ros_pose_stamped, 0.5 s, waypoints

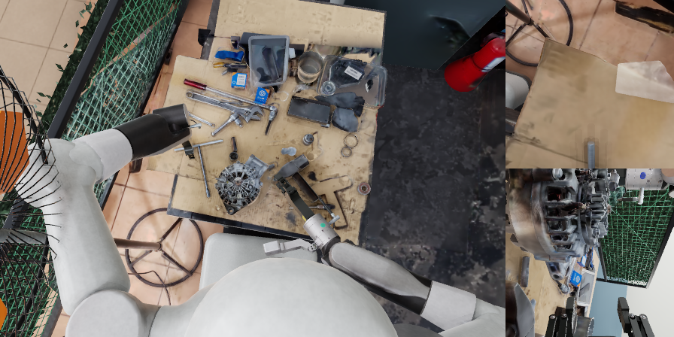R 338 -10 153, 69 66 -30, 22 20 96, 47. L 442 286 13, -1 -1 -100, 94 35 -1, 8. Camera 159 43 1103, 21 3 -98, 14 -99 0
right_pose: {position: {x: 0.3380, y: -0.0105, z: 0.1533}, orientation: {x: 0.319, y: 0.739, z: 0.546, w: 0.234}}
right_gripper: {position: 0.0470}
left_pose: {position: {x: 0.4421, y: 0.2856, z: 0.0130}, orientation: {x: -0.569, y: -0.822, z: 0.004, w: 0.001}}
left_gripper: {position: 0.0079}

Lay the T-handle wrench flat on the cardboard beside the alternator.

right_pose: {position: {x: 0.3380, y: -0.0106, z: 0.1531}, orientation: {x: 0.318, y: 0.739, z: 0.545, w: 0.234}}
right_gripper: {position: 0.0475}
left_pose: {position: {x: 0.4425, y: 0.2831, z: 0.0118}, orientation: {x: -0.570, y: -0.822, z: 0.006, w: 0.000}}
left_gripper: {position: 0.0000}
